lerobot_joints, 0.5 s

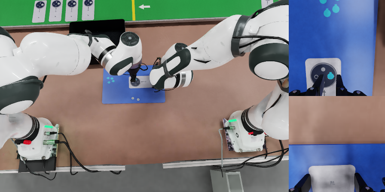R joints 53 24 11 -139 54 178 99, 259 -78 9, 0 28 -96, -100 0 0, 73. L joints -87 26 24 -123 -15 147 -141, 275 34 52, 1 1 -100, 100 -1 1, 23. Camera -158 -8 1029, 31 -1 -95, -4 -100 0
{"right_j1.pos": 52.6, "right_j2.pos": 24.4, "right_j3.pos": 10.8, "right_j4.pos": -138.8, "right_j5.pos": 54.3, "right_j6.pos": 177.7, "right_j7.pos": 98.8, "right_grip.pos": 82, "left_j1.pos": -86.6, "left_j2.pos": 26.0, "left_j3.pos": 23.8, "left_j4.pos": -123.5, "left_j5.pos": -15.3, "left_j6.pos": 147.2, "left_j7.pos": -140.7, "left_grip.pos": 26}

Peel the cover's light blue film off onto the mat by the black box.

{"right_j1.pos": 52.6, "right_j2.pos": 24.5, "right_j3.pos": 10.9, "right_j4.pos": -138.8, "right_j5.pos": 54.4, "right_j6.pos": 177.8, "right_j7.pos": 98.6, "right_grip.pos": 67, "left_j1.pos": -85.3, "left_j2.pos": 28.9, "left_j3.pos": 22.1, "left_j4.pos": -121.7, "left_j5.pos": -18.4, "left_j6.pos": 148.4, "left_j7.pos": -140.2, "left_grip.pos": 25}
